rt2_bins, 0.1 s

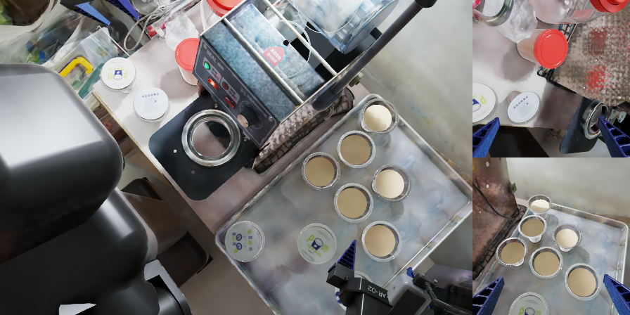R 338 -412 313, 75 32 -59, 39 -92 0, 103. L 274 278 273, 34 -48 -81, 44 -68 59, 103. Camera 191 -191 951, 11 13 -99, 76 -65 0

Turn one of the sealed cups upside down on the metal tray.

0 128 128 128 128 128 128 0 120 115 130 101 152 140 0
